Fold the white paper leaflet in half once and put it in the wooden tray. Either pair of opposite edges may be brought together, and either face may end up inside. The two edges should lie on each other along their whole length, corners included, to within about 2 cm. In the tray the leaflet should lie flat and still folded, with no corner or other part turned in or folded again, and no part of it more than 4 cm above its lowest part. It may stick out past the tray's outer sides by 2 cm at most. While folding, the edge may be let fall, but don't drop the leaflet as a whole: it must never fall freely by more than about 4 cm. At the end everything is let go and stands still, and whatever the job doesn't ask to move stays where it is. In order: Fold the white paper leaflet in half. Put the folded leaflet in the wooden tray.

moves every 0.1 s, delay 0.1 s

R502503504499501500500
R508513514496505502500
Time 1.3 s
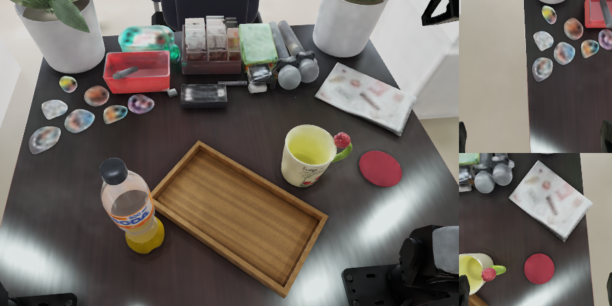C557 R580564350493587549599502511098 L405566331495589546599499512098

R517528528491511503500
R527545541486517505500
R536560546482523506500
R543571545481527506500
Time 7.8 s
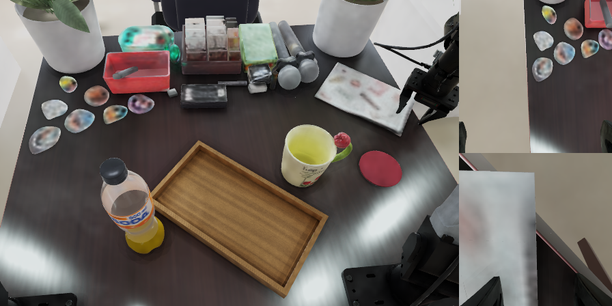C557 R608641372495600503584505447051 L405566331495589546599499512098

R500501499499499500460
R504502497498500497470
R505502497498500497487
R504502498499500498492
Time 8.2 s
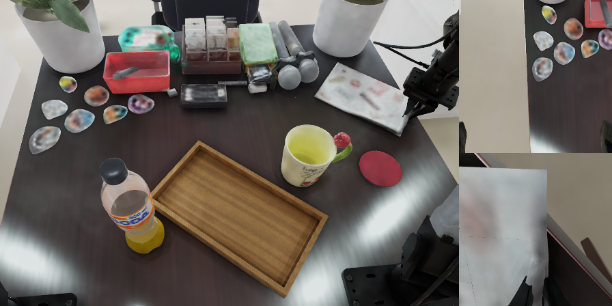C557 R607640373493600503584507447009 L405566331495589546599499512098

R504502498499500498492
R503502498499500498492
R503491498498499497492
R502480498498499496492
R501463499498499496492
R500448506502499496492
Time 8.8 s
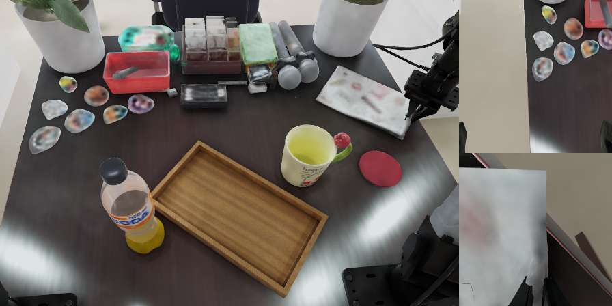C557 R607639367495600493585500447009 L405566331495589546599499512098

R497430518508499495492
R493417523511499495492
R493429525514499496492
R489428523515499496492
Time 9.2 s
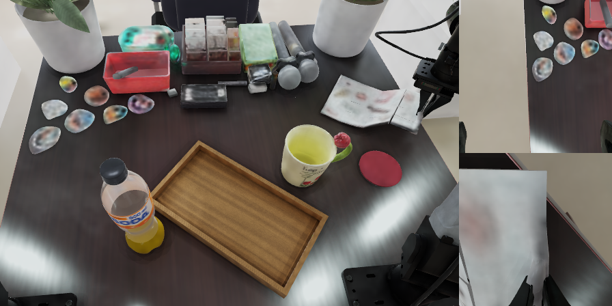C557 R606625366499599488586495449008 L405566331495589546599499512098

R482426515512500497492
R470435521512500497492
R462448529514500496492
R463462527513501498492
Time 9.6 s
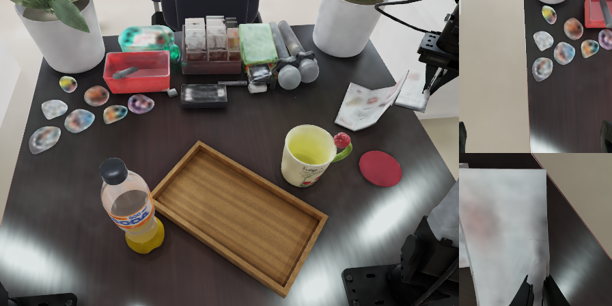C557 R600613368503599488587491451008 L405566331495589546599499512098

R465479526511501499492
R467493527509502500492
R467502528508502500492
R465510531507502500492
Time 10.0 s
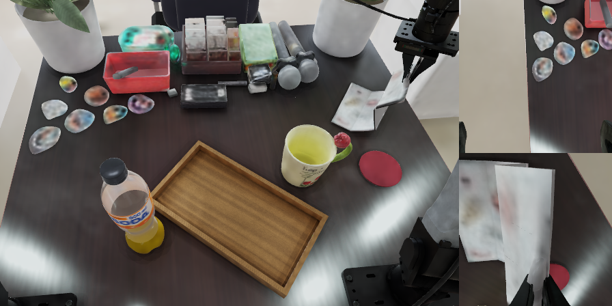C557 R590614372506599489587489452008 L405566331495589546599499512098

R466511531507502500492
R468509530507502501492
R476500526508502502492
R480498524509502502492
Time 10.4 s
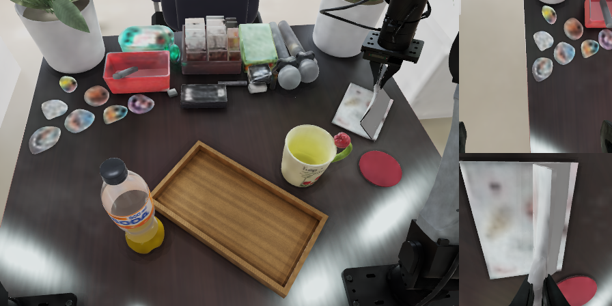C557 R582623377509599486587485453008 L405566331495589546599499512098

R482496524509502502492
R482498523509501502492
R482498521508501502492
R484495520508501502492
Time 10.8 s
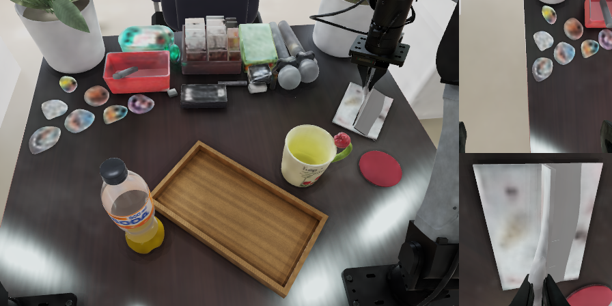C557 R579626379510599487586485452008 L405566331495589546599499512098

R485494518507501503492
R485494519507500503492
R485493519508500503492
R485495519508500503492
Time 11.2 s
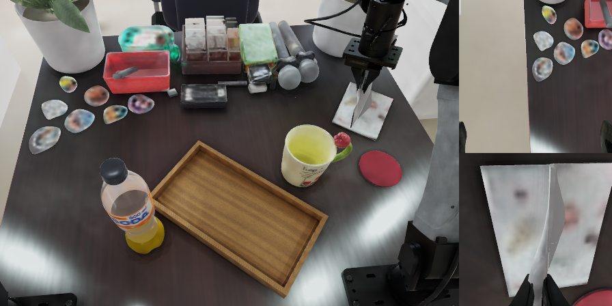C557 R577628380511599487586484452008 L405566331495589546599499512098

R486495519508500503492
R488494517507500503492
R490493516506501503492
R492493515506501503492
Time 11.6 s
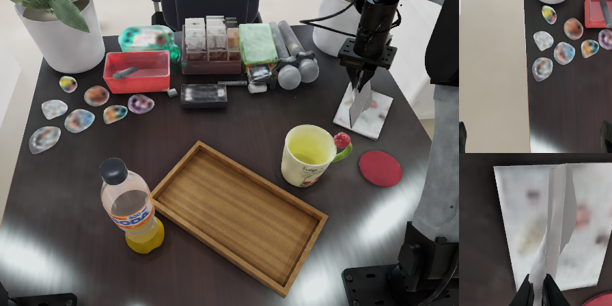C557 R576629381511599488586484452008 L405566331495589546599499512098

R492492515506500503492
R493492514506500503492
R492492514506500503492
R493492512506500503492
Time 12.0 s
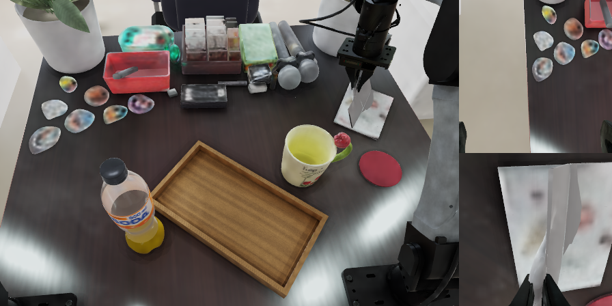C557 R575629382511599489586485451008 L405566331495589546599499512098

R493492509505500503492
R493492506503500503492
R494493504502500503492
R496495501
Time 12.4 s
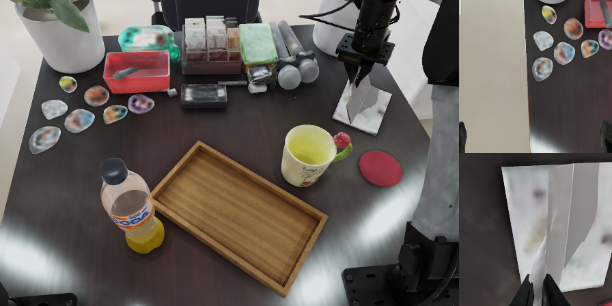C557 R574628385510599494586488451008 L405566331495589546599499512098

R498498498
R499498498
R500498498
R500498499
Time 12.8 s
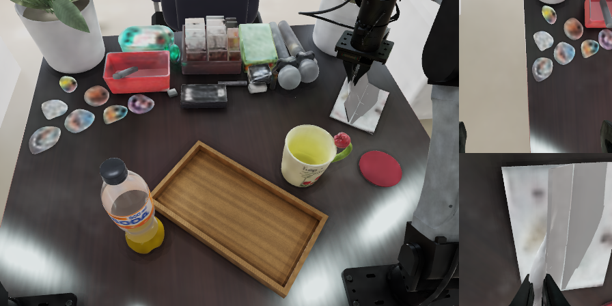C557 R574628385508599494586490451008 L405566331495589546599499512098

hold
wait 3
R500499500501500500540
R500499500501500500540
R501499498500500500526
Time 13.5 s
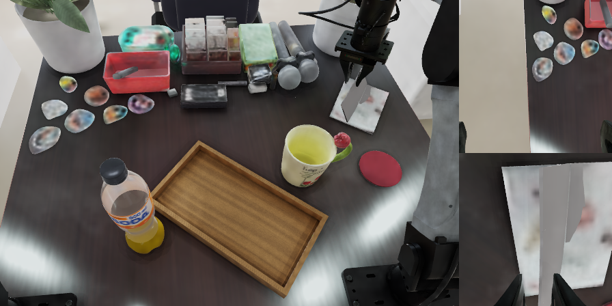C557 R574628385508599494586490451046 L405566331495589546599499512098

R501499498
R501499498
R501499498
R500499498
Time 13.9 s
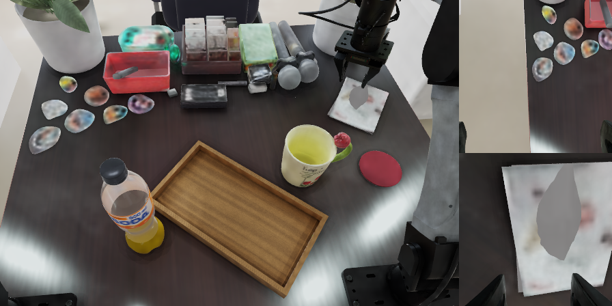C557 R574628385508599493586490451047 L405566331495589546599499512098

hold
hold
hold
hold
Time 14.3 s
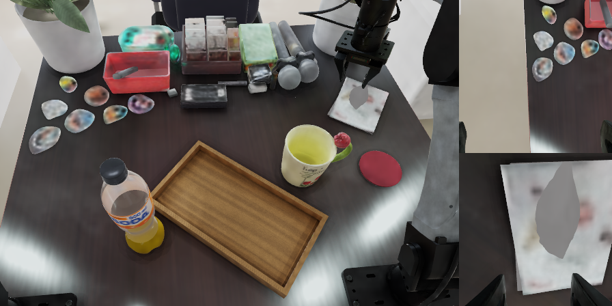C557 R574628385508599493586490451047 L405566331495589546599499512098

hold
R497510503500499500500
R494518505
R492524506500498500500
R491526503498497499500
R494527500497498499500
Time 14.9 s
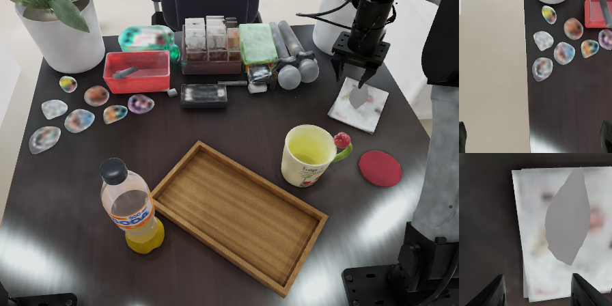C557 R572630387508600497587491452047 L405566331495589546599499512098

R498529499496499499500
R501530498495500499500
R501529498495500499500
R501530498495500499500
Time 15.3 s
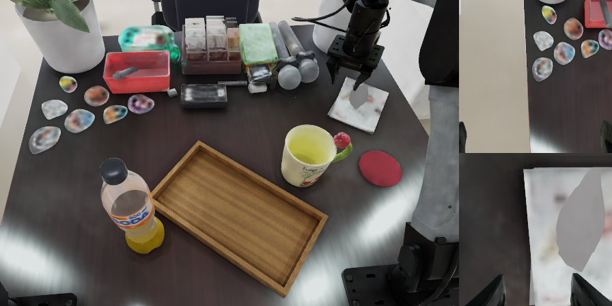C557 R571632387508600498588492453047 L405566331495589546599499512098

R501530497495500499500
R501530497495500499500
R501527497495500499500
R501524497496500499500
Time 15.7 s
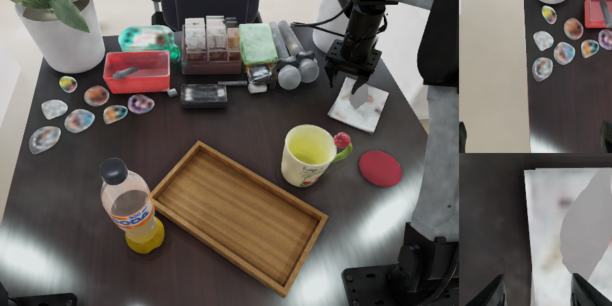C557 R571635387508600497588492453047 L405566331495589546599499512098

R501522497496500499500
R501520497496500499500
R501518498496500499500
R501518498496500499500
